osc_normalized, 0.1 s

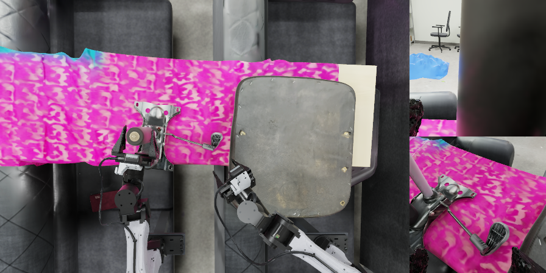R 315 81 224, 68 51 -52, 53 -84 -12, 66. L 425 333 271, 99 -13 6, -13 -99 5, 79. Camera 450 178 1211, -4 -4 -100, 1 -100 4

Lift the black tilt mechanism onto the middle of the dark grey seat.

[0.016, 0.075, -0.030, 0.009, -0.026, 0.026, -0.41, 0.000, 0.000, 0.004, -0.007, -0.004, -0.053, -0.70]
